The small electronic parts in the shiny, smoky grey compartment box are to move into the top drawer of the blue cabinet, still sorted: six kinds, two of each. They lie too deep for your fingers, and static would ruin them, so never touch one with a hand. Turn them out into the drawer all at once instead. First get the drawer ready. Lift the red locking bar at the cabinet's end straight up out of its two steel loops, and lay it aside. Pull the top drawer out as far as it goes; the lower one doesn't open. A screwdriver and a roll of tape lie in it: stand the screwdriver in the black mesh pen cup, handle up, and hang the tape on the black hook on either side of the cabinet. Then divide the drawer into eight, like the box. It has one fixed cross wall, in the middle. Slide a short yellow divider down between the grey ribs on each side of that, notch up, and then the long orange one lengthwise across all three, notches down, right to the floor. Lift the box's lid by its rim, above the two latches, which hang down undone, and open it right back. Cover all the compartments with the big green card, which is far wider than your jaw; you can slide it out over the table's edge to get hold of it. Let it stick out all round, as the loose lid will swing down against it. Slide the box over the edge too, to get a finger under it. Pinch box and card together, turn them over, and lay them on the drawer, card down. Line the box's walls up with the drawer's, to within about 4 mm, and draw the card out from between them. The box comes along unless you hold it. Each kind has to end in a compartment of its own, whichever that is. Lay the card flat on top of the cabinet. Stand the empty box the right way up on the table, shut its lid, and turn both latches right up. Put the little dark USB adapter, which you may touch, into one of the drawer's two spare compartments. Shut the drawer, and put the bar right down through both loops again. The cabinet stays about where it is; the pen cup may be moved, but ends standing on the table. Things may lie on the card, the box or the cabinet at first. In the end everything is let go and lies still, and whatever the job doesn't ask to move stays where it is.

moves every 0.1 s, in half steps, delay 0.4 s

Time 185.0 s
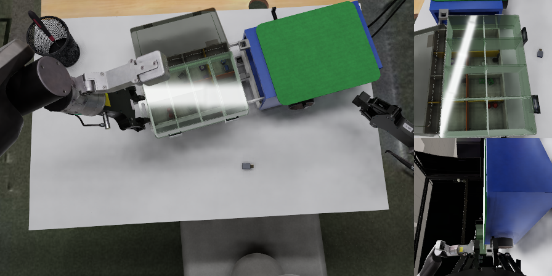C580 R581680304423500563501600500018e651633201 L469681297541590511526500403040e419576229

L500500500500498500517
L500500500500498500517
L500500498500500500513
hold
hold
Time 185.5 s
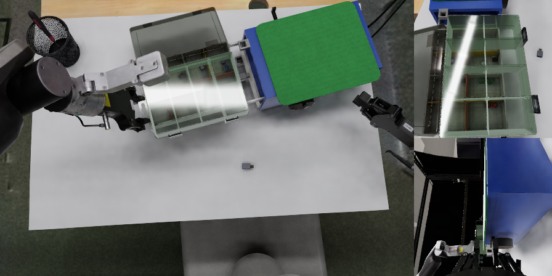C580 R581680304423500563501600500018e651633201 L469681297541590511526500404042e419575229

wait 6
L483482495
L467466493
L458466485499488494506
L458472473496480489506
L452486448494462477500
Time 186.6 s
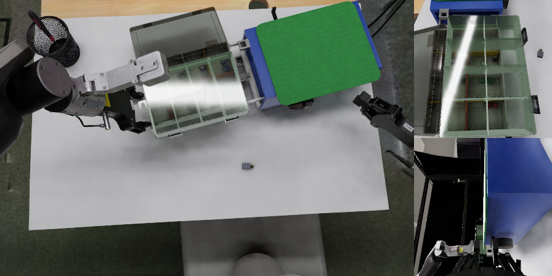C580 R581680304423500563501600500018e651633201 L468680296541591511526499403055e418575226

L450492435493448467500
L454504420493436454500
L469502418494428446500
L484510423493426442500
L501510433498430439500
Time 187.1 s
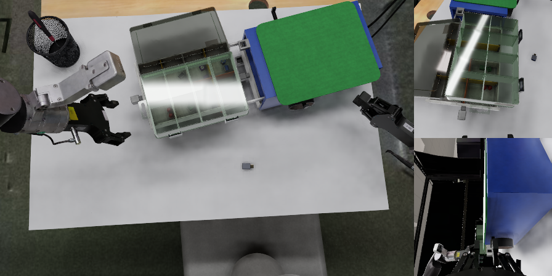C580 R581680304423500563501600500018e651633201 L456674286551584518548490413061e414579206

L519512446498432437500
L531514456496434437500e555558399
L547510475498438435500e565574411
L554504492501438431500
L566504505501442429500
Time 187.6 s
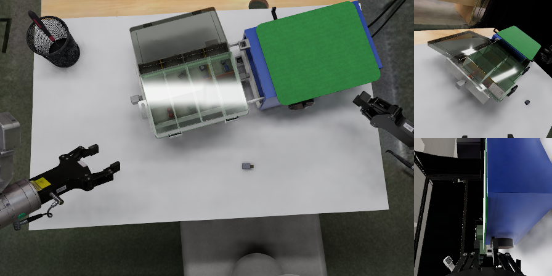C580 R581680304423500563501600500018e651633201 L455674269565551556576451457061e420593172

L573504514502444427500
L576498528503452432500
L575498536502460438500
L566498543500470449500
L557502546501476458500
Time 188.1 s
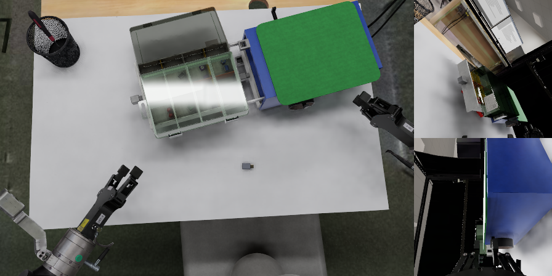C580 R581680304423500563501600500018e651633201 L469676267545515588543410493061e437611154

L540502543502484472500e563552510
L525510536501492484500e546540515
L509508520499496494500
L503504507
hold
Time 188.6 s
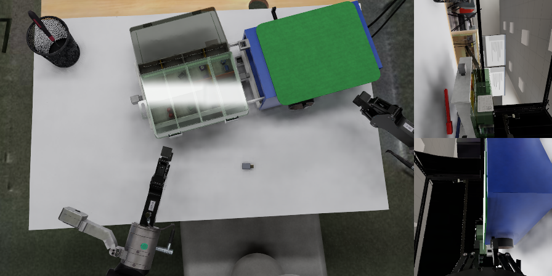C580 R581680304423500563501600500018e651633201 L484677276524500597505400499061e456627150

hold
hold
L502500511
L504500523
L507498533
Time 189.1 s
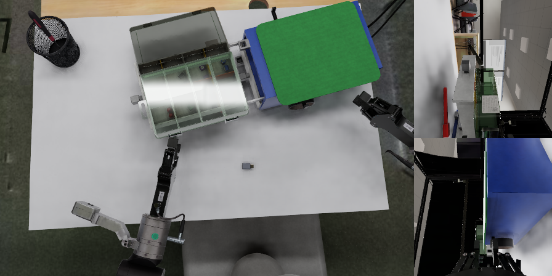C580 R581680304423500563501600500018e651633201 L486678280522500598500400500061e461632153

L506500535
L505500531
L506500527
L504500515
hold
hold
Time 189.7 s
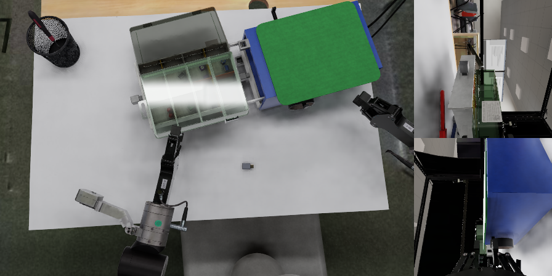C580 R581680304423500563501600500018e651633201 L487678286522500598500400500061e462635156

hold
L500504498500500500460
L500504500500500500460
L500500500500500500460
L500500500500500500460
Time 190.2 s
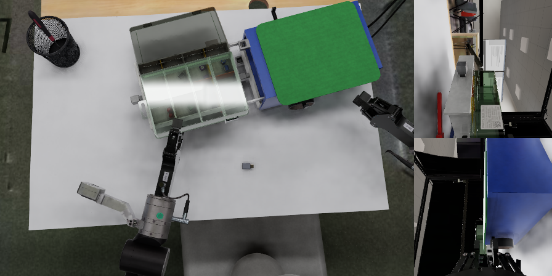C580 R581680304423500563501600500018e651633201 L488677289522499598500400499061e462637158

L500500500500500500460
L500500500500500500460
hold
hold
hold
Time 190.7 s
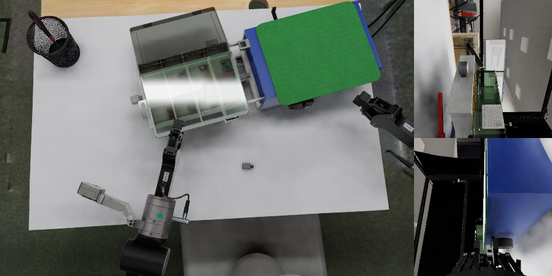C580 R581680304423500563501600500018e651633201 L488678289522500598500400499042e462637158

hold
L500480500
L500458502
L496422514508500499490
L494398525514500498490
L483390540527496494490
L476392547537492494490
L468414546542484505490e536540540
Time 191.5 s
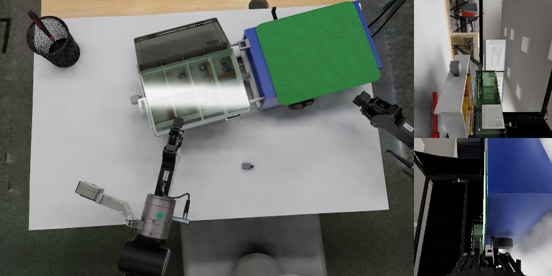C580 R581680304423500563501600500018e651633201 L488672289522500598500400500042e462636157

L461434538544478515490e543544545
L464460525534474526490
L470474513522472538490
L473484506516472541490
L473484502512472540490
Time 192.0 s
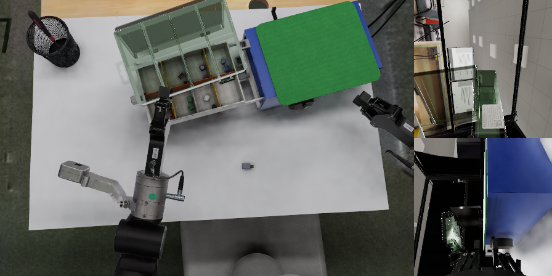C580 R581680304423500563501600500018e651633201 L482647300513468594505406468042e465641162

L476488500507470542490
L476490498505470543490
L477492494503470543490
L475494490501470543490
L476496486500470540490
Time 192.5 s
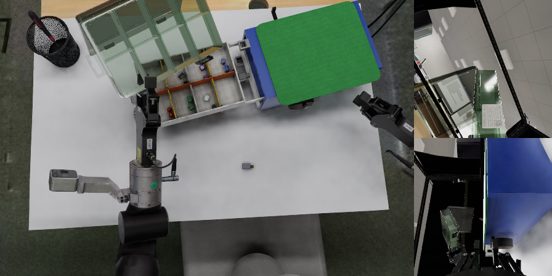C580 R581680304423500563501600500018e651633201 L476643301503459591549421463042e470645166

L474494486499470542490
L474494484499470542490
L473494479499470542490
L474496476497468542490
L472496475496468540490
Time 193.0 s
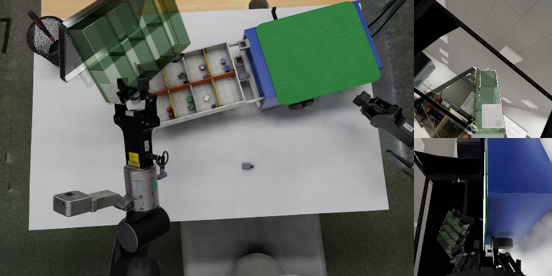C580 R581680304423500563501600500018e651633201 L471643299496459591582446479042e473645165

L472496473494468539490e523490481
L471496469493468541490e517488480
L485496479498484524490
L493496493
hold
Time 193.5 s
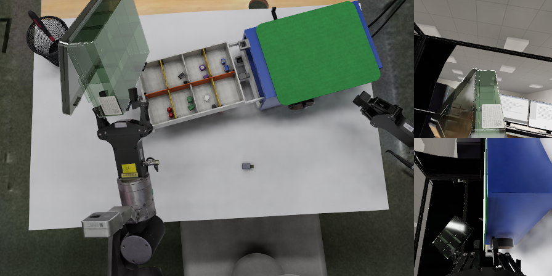C580 R581680304423500563501600500018e651633201 L464642293486459590599488510042e481644161

hold
hold
hold
hold
hold
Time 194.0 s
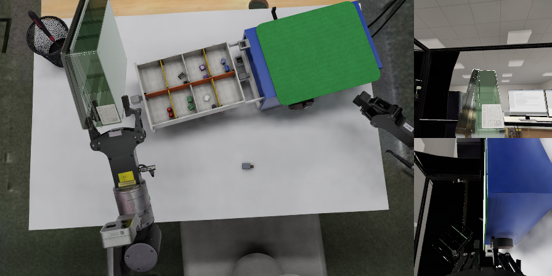C580 R581680304423500563501600500018e651633201 L462642291484458589599498517042e483642159

L490498486497486518490
Re500500500 L490500486497486518490e502494490
L481504479495482521490e500490486
Re500500500 L496502487495490519490e490492488
L483506477493482521490
Re500500500 L495504483493488519490e494490487
L482506475493480521490e499488484
Re500500500 L496502485495490519490e488490488
L486506475493484521490
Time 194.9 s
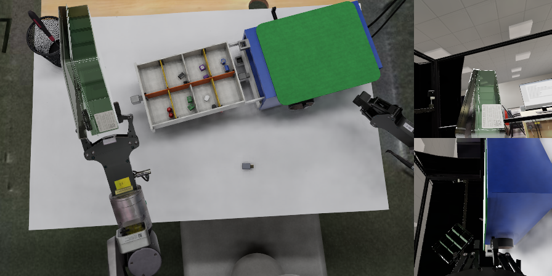C580 R581680304423500563501600500018e651633201 L459641287480458588593521531042e484641157

L483506465488474535490
L475508455486468538490e508478473
L477510454484468538490e489474468
L487510455482474540490
L483512453480472539490
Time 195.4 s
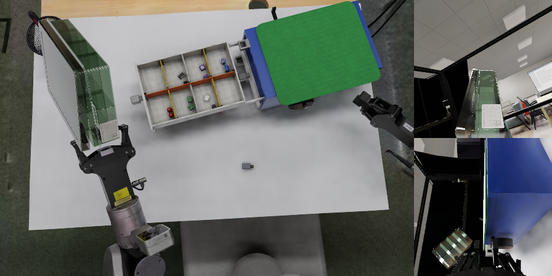C580 R581680304423500563501600500018e651633201 L457642282476458587581540542042e485638154

L478514450476472537490e494464465
L480518450472474534490e478456460
L490518452468478535490
L488520449466476533490
L483526445463478529490e488442460
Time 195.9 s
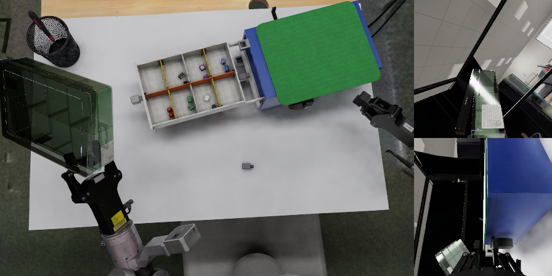C580 R581680304423500563501600500018e651633201 L450644268464462585542575551042e489631146

L481534440459480526490e472436457
L490544436456486521490
L489554429455486517490
L488572425464488508490e477452478
L487586427474490500490e463474488
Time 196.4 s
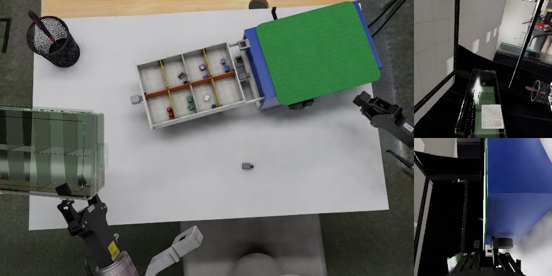C580 R581680304423500563501600500018e651633201 L445650255456478587508596528042e487619137

L497602441482496499490
L498606449492498499490
L499606467e481556527
L499600480e476562535
L501574492
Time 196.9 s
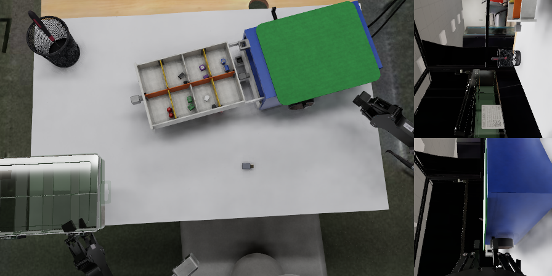C580 R581680304423500563501600500018e651633201 L443670238448500586500600500042e483611132

L501552494
L501524496
L500508498
hold
hold
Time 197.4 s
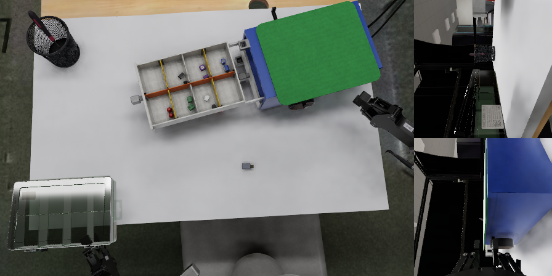C580 R581680304423500563501600500018e651633201 L442691232448501586500600499042e481621138

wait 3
L500520498
L500540498
L500538502
L499526504
L500512502
L502504500
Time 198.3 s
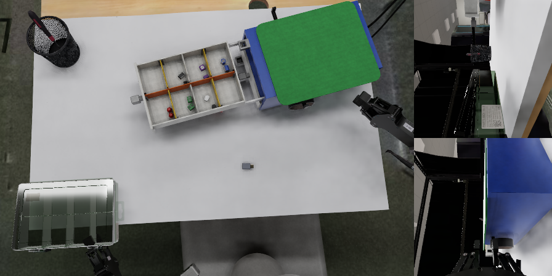C580 R581680304423500563501600500018e651633201 L442696232448501586500600499042e481624140

hold
hold
L500502500500500500514
L500502500500500500512
L500502500500500500510
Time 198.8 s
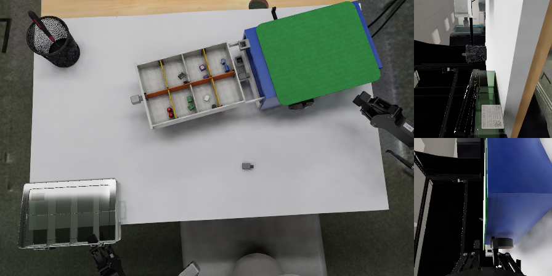C580 R581680304423500563501600500018e651633201 L442699232448501585500600499042e481628143

hold
hold
hold
hold
hold
hold
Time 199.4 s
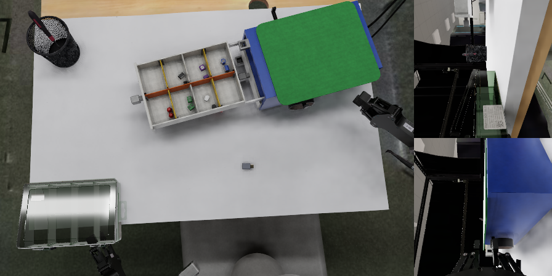C580 R581680304423500563501600500018e651633201 L442699232448500585500600500053e481628143

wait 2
L508500489
L514500478
L517502470
L519502469
L519502471
L517502472
L508502485
L503502494
hold
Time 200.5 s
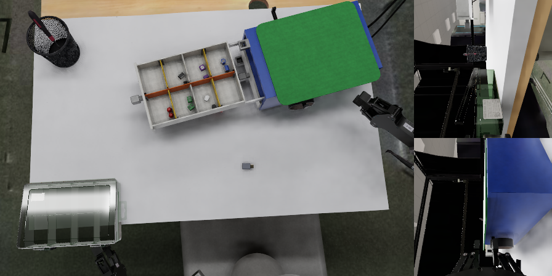C580 R581680304423500563501600500018e651633201 L446699226448500585500600500053e483626141

hold
L498498498500514500500
L497498495500526500500
L491498492498538502500
L493496493500546502500
L491496492499538504500
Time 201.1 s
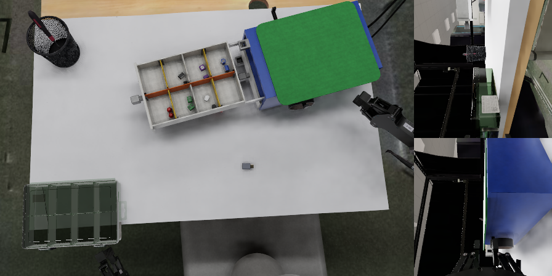C580 R581680304423500563501600500018e651633201 L448699224451500587501600500053e481625141

L491500494498526502500
L496500497500514500500e494498501
Le511502498
L496500499
hold
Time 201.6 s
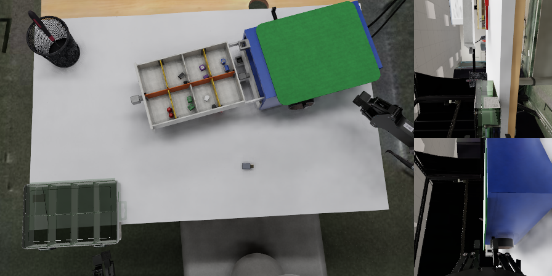C580 R581680304423500563501600500018e651633201 L446699223481500598500600500053e468622141

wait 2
L496498510
L497498518
L496498524500498500500
L497498522
L498496514e514504500
